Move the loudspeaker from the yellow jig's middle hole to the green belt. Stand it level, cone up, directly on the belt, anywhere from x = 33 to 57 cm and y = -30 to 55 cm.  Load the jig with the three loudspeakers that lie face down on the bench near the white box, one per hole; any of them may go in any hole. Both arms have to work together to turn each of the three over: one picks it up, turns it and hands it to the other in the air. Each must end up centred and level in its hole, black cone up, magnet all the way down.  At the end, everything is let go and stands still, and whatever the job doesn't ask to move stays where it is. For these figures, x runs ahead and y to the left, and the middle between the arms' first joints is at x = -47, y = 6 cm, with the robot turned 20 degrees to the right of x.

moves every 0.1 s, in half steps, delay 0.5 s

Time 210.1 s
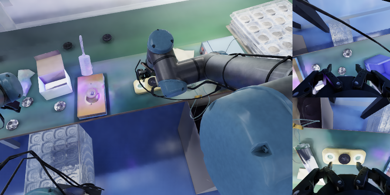C560 R501677379492596528403500474087 L357669335498599514400498500087

L500504497
hold
hold
hold
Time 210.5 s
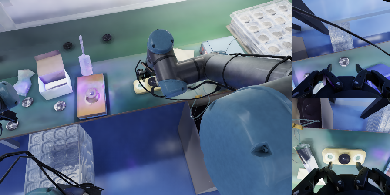C560 R501677379492596528403500474087 L353676328500599512400500499087

hold
hold
R500502497500500500474 L499504502500500500460
R500504493500500500474 L498508503500500500460
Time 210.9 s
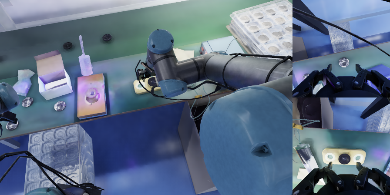C560 R501677379492596528403500474087 L352676328500599512400500499087

R502506491500500500474 L496514505500500500460
R502506491 L495514506
R502506491500500500488 L495516504500500500460
R500506493 L495516504500500500469
R499506494 L495514504500500500484
R501506496 L496514502500500500485
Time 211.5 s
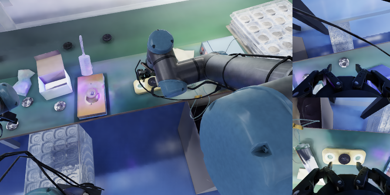C560 R500677379492596528403500474080 L352677328500599512400500499083

R501506496 L496512502500500500489
R501506496 L498510503
R500506497 L499510502
R500508497 L499508502
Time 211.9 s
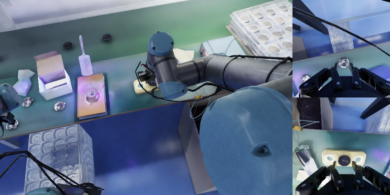C560 R501678378492596528403500474061 L352679328500599512400500499045

R500508497 L499508502
R501508498 L499508502
R501508498 L499508502
R501506498 L499508502
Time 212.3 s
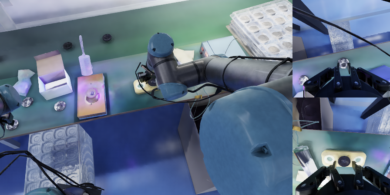C560 R501679378492596528403500474061 L351680329500599512400500499032

R501506498 L498508499
R501506498 L498508499
R501508498 L498508499
R501508498 L498508499
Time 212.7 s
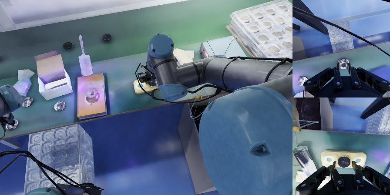C560 R501680377492596528403500474061 L351681329500599512400500499032

R500506500 L499508502
R500504500 L499506502
L500504500
hold
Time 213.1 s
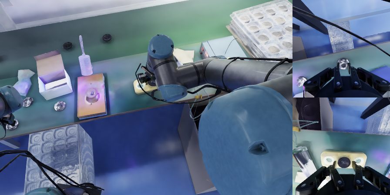C560 R501680377492596528403500474061 L351682329500599512400500499032

hold
hold
hold
R500500500500500500460 L500500500500500500468
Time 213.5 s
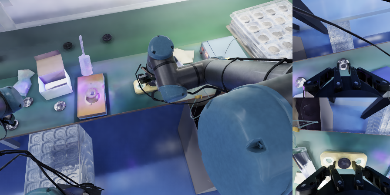C560 R501681377492596528403500474061 L351683329500599512400500499032

R500500500500500500460 L500500500500500500468
R500500500500500500460 L500500500500500500468
hold
R500488500500500500460 L501490498500500500478
R500476500500500500460 L502478497500500500480
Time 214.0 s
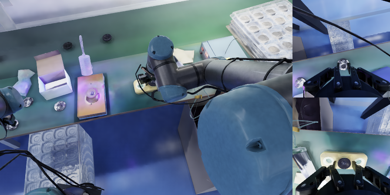C560 R501681377492596528403500474061 L351683329500599512400500499032

R498470509500500500460 L510468497500500497480
R499464519 L514460498501500496480
R498464526 L518458499
R498472533 L526460502500500493490
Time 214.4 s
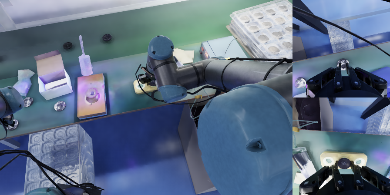C560 R501681377492596528403500474048 L351683329500599512400500499020

R498480540 L530464502500502490490
R500486544 L534466505499502487490
R500494547 L537472507498502486490
R499496549500498500490 L540474510497502483490
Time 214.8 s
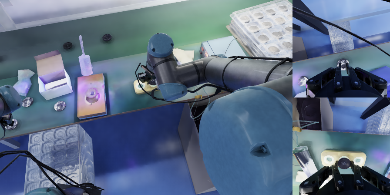C560 R500679378492596528403500474048 L352680328501599511400501499020

R499498549 L543478509497502483490
R499498549 L545480510497504480490
R498500550 L545482510497504480490
R499500549 L545482510498504479490
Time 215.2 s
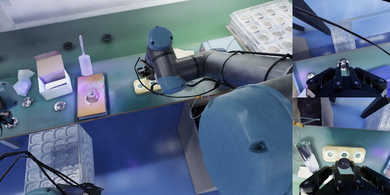C560 R500676382492596528403500474048 L355676328505599511400505499020

R498500550500498500490 L546482512497504478490
R498500550 L546482512497504478490
R499500549 L546484512497504478490
R499500549 L546484512496504475490
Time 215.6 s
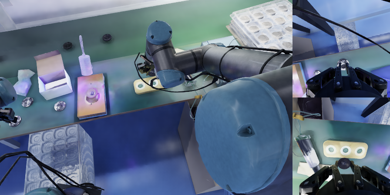C560 R500676388492596528404500473048 L360674329512599510401512500020

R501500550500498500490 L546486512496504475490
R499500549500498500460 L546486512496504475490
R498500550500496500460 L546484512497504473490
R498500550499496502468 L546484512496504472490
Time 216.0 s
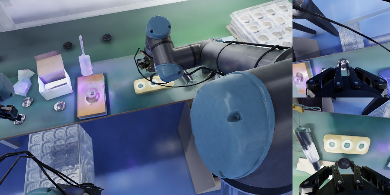C560 R499676394492596528404500473048 L366672330521597508402521502020

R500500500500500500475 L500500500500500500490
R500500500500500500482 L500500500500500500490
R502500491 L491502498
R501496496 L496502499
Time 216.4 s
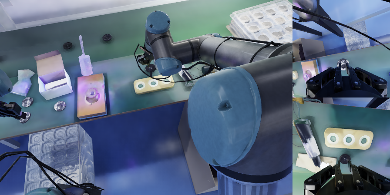C560 R499676399492596528404500472028 L372670331531595506405531503020

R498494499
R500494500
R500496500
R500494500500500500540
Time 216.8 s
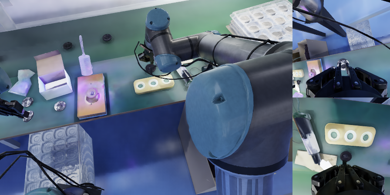C560 R499676402492596528404500471000 L374670332536593505407536503020

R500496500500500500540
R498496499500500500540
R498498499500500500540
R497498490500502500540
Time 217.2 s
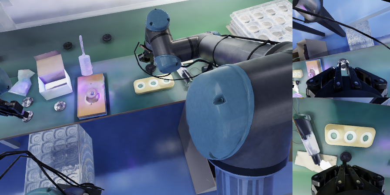C560 R499676402492596528404500471000 L374670332535593505406535503020

R495498484502504501535
R495498484502504501524
R495498484502504501524
R495500484500504500512
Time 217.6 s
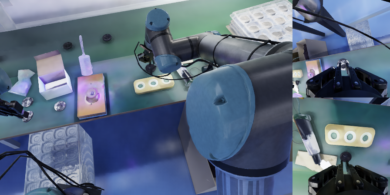C560 R499676401492596528404500471021 L374670332535593505406535503020

R497506488
R499512492
R498516496
R500518497
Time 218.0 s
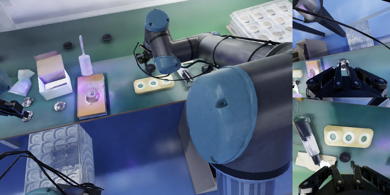C560 R498675400492596529404500472056 L374670332535593506406535503020

R500520500
R501524498
R500522500
R501522498
